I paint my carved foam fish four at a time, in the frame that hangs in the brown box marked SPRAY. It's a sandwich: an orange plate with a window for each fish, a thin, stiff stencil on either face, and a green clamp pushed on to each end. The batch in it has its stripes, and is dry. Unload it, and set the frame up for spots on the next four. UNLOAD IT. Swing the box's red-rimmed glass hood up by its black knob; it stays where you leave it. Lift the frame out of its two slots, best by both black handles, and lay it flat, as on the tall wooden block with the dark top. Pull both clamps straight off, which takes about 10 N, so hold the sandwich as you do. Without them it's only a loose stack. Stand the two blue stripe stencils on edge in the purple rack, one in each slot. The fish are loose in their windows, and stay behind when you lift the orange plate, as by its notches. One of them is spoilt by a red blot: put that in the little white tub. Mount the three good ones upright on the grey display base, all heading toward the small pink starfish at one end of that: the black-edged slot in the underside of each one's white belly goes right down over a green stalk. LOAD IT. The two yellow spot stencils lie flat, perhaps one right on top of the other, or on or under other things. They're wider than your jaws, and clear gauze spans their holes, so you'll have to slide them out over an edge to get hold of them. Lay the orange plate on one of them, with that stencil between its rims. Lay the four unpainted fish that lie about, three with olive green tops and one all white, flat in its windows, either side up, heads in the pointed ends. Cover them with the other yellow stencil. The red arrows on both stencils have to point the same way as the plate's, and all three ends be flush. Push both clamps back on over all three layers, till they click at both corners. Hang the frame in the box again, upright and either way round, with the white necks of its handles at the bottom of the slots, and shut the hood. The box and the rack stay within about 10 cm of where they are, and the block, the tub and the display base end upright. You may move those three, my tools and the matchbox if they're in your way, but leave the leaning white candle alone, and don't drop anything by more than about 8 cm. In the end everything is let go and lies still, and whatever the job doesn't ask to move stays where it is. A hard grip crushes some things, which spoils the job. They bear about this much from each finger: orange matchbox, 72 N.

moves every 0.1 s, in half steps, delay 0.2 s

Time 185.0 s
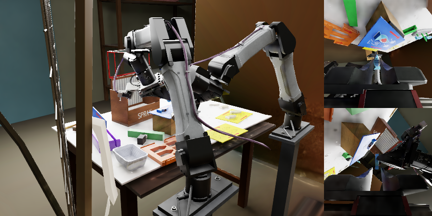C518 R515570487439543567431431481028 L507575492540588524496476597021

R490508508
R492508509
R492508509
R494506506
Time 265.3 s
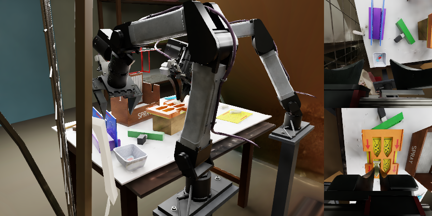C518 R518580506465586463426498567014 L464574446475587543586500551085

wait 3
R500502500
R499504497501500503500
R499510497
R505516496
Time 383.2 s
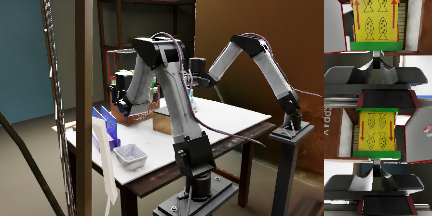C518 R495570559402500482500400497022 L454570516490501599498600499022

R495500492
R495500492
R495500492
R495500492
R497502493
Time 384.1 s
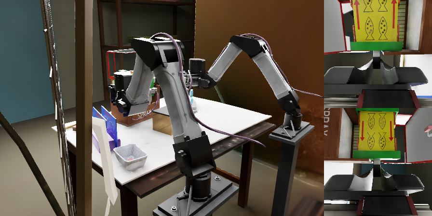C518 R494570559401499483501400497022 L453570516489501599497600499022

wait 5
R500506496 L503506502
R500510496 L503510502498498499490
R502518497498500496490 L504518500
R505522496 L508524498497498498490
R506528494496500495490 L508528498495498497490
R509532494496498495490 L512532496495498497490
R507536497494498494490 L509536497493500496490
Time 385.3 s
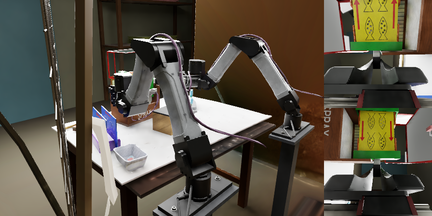C518 R494572559401500483501400498022 L453572516489502599498600498022

R506538499494498494490 L508538498493500496490
R504536500494498494490 L507540497494500494490
R504536500495498492490 L506538499494500494490
R504534500495498492490 L506538499494500494490
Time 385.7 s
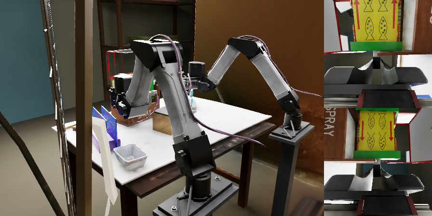C518 R494574559401500484501400499022 L453574517488503599498600497022

R504538500494498491490 L504540498493500493490
R503540499492496490490 L502542497493500493490
R503540499492496490490 L500542496493500493490
R503544499492496490490 L499546497491500492490
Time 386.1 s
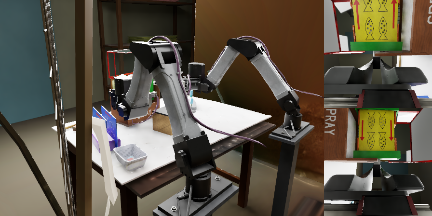C518 R494575560401500485500400499022 L453575517489503599498600497022

R503534499493496493490 L499536497493500493490
R503518499496496495490 L499520497
R503510499 L499512497
R503506499 L499508497
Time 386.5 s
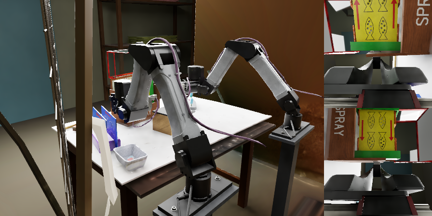C518 R494581560401503485496400502022 L453581517489507599502600493022

R503504499 L499508497
R503504499 L499506497
R503504499 L499506497
L499504497
hold
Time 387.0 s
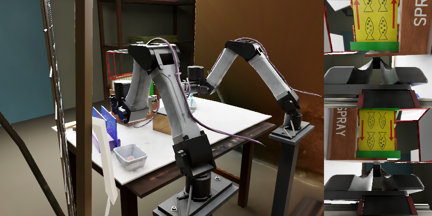C518 R494582560401504485496400503022 L453581517489508599503600493022

L499502497
hold
hold
hold
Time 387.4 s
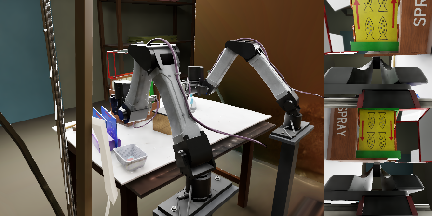C518 R494582560401504484495400503022 L453581517489508599503600493022

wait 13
L501502498500498500525
L501502498500498500525
L499506497500498500519
L498508496
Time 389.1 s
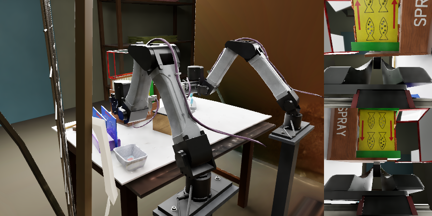C518 R494582560401504484495400503022 L453581517490506599502600494045

L498510496
L497510498
L497508498
L500506496
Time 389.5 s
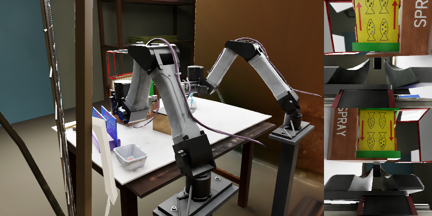C518 R494582560401504484495400503022 L453581517490506599502600494046

L505504492
L514500485
L520492480
L527484472
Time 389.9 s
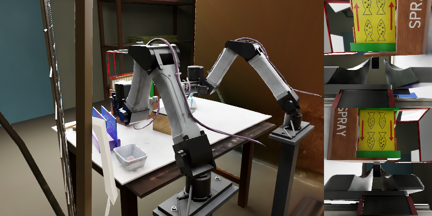C518 R494582560401504484495400503022 L455583516490508599503600492046

L533476467
L516466468501486487500
L494452472502474471500
L477430461508456451500
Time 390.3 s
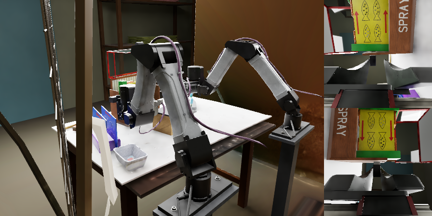C518 R494581560401504484495400502022 L460585511490511599505599490047

L469422444513442435500
L475424436521434423505
L480422435526430419505
L500414455535430416500
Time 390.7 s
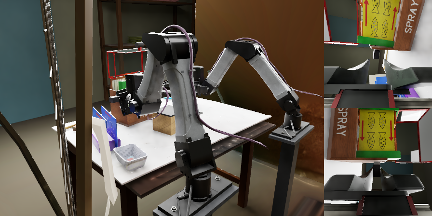C518 R494581560401504483495400502022 L459576504471517594533594493049

L515400476544430417500
L538362515555434422500
L553332536565438425500
L567318548571444431505
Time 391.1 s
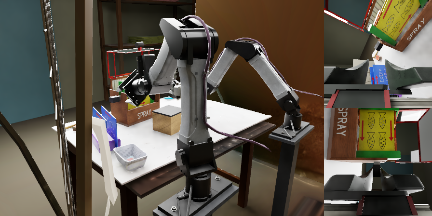C518 R494581560401504483495400502022 L464570500454527585565576511051

L573320549570448436505
L571326553571450439500
L565332561570450440500
L536380580560452448500
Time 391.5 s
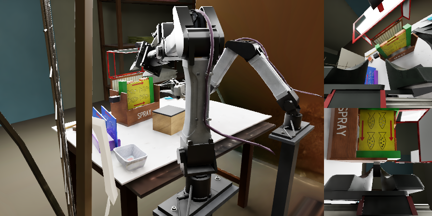C518 R494581560401504483495400502022 L481542510443522579579539547055

L510422595552456457500
L479466577534466470500
L464488555522476481500
L469488525516484489500
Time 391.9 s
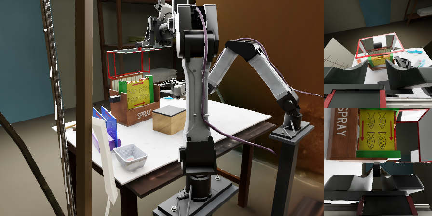C518 R494581560401504483495400502022 L486526526433517572574508567055

L477480509513490494500
L477482499509492497500
L477482499507492497500
L478482498506492499500
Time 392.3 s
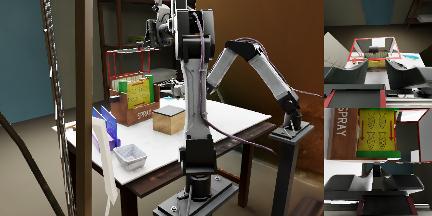C518 R494581560401504483495400502022 L486527529431517571572502569055

L479484499506492499500
L484494499503494499500
L490500501
L494504501
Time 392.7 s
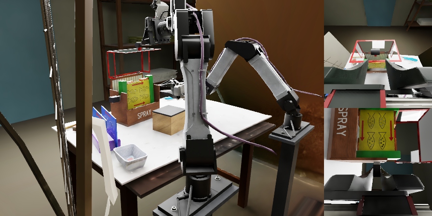C518 R494581560401504483495400502022 L484525529430516569570500571055

hold
hold
hold
hold
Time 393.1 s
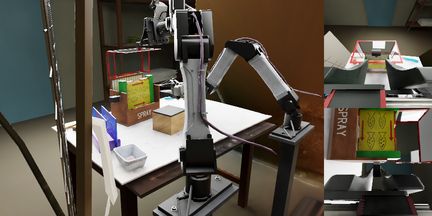C518 R494581560401504483495400502022 L483525529429516569569500572055

L494502506
L487504513
L481508519
L480510520
L485510519
L491506518
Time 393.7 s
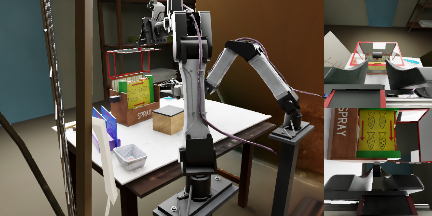C518 R494581560402504483495400502022 L480526531427515567568499574055

L497502515498506499500
L499502516498506499500
L498502518498506499500
L495504518500506500500
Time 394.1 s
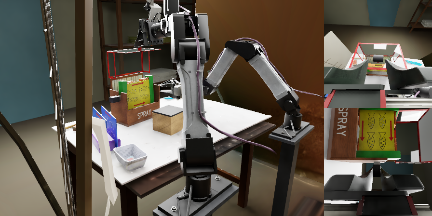C518 R494581560402504483495400502022 L477526532427516566567500574055

L496508517500508500500
L501506513500508500500
L505502510500508500500
L508500510500506500500
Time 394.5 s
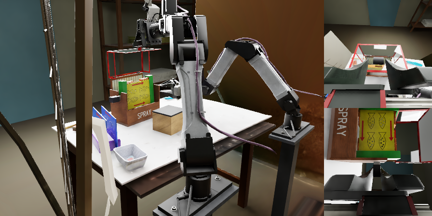C518 R494581560402504483495400502022 L475527534427516566567500574055

L508500510500506500500
L508500510499506502500
L507502507
L506500506
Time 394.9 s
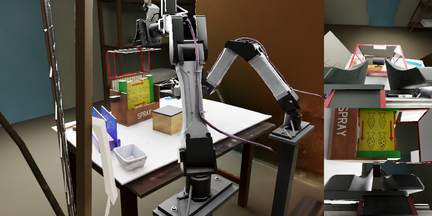C518 R494581560402504483495400502022 L476527534427516567568500574055

L504500505
L503498502
hold
hold
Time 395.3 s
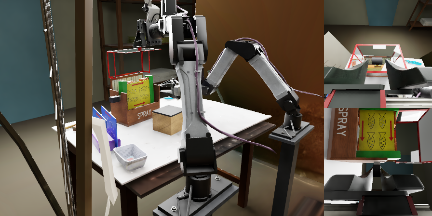C518 R494581560402504483495400502022 L476527535428517568569501573055

hold
L508496495
L514494493
L520492484
L526492474
L538490463
L543480452
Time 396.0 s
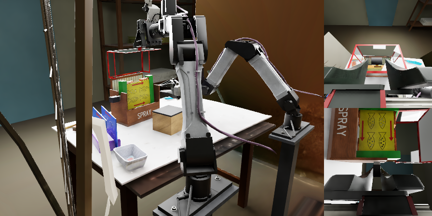C518 R494581560402504483495400502022 L477528535429517568569501572055

L546474454502512508500
L550480463499526516500
L563496462490544534500
L580508461485560550500
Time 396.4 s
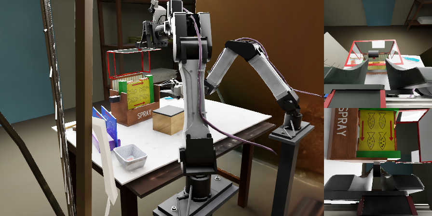C518 R494581560402504483495400502022 L483528532432514572573502568055

L594520451481568562505
L597524446482570572505
L575538443484564580505
L555552445484556587500
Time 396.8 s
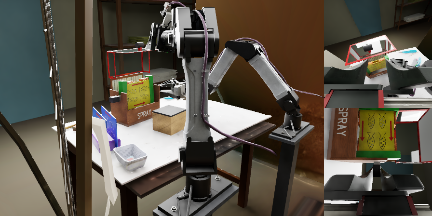C518 R494581560402504483495400502022 L494531526454501589586525545060

L517578451478546593500
L486596455478536597500
L445608460476524596500
L426616467473518594500
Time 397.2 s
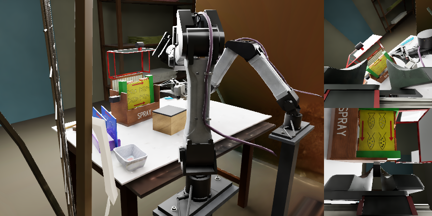C518 R494581560402504483495400502022 L497541519479492597575563522062

L411634471468512586505
L405646470464508577505
L407640459466506571500
L409630449469506566500
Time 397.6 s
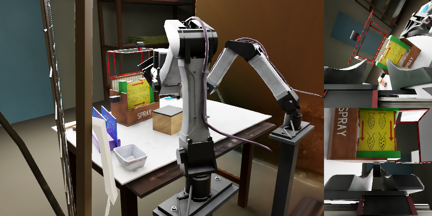C518 R494581560402504483495400502022 L480558515485495599541591511066

L422616447472508558500
L434606450475508550500
L461572479483510534500
L478546505487510520500
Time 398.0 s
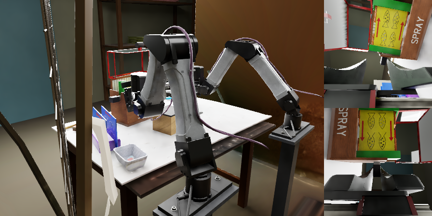C518 R494581560402504483495400502022 L462575507484502599510599499066

L495518511493508510500
L497500508498504506500
L498504496
L498508496
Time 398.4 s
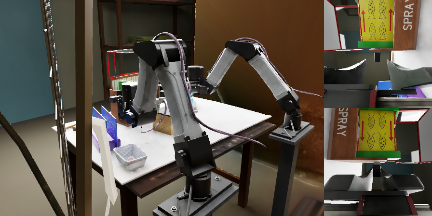C518 R494581560402504483495400502022 L460580508488505599500600495066

L498508496
L496508495
L496508495
L498506496
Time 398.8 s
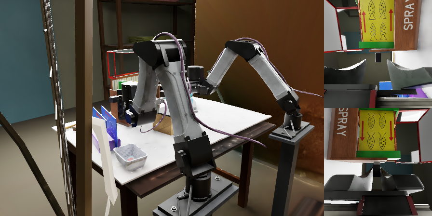C518 R494581560402504483495400502022 L460580508488506599500600494066

L499506497
L501504498
hold
L501504498
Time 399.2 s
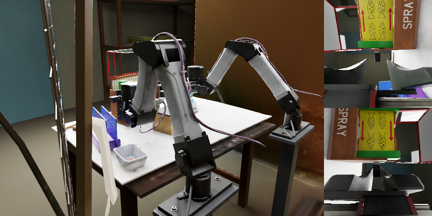C518 R494581560402504483495400502022 L459580508488506599500600494066

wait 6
L496502502
L493502507
L486502517
L479496525
L476488530
L476486530
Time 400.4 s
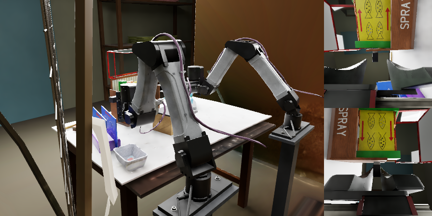C518 R494581560402504483495400502022 L458583509488509599502600492066

L483486522
L486488522
L487488520
L486486522
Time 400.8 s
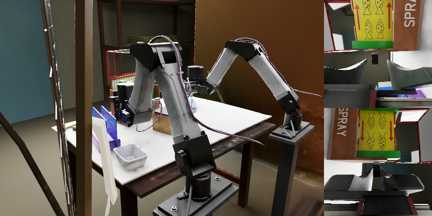C518 R494581560402504483495400502022 L455583512488508599502600492066

L488488518
L488488518502502501488
L485488519502500501488
L487486516503500502493
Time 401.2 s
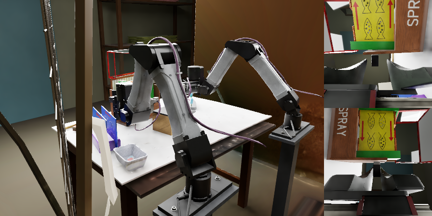C518 R494581560402504483495400502022 L454583515488509599502600491062

L491486513
L495488508
L495488508
L495488508
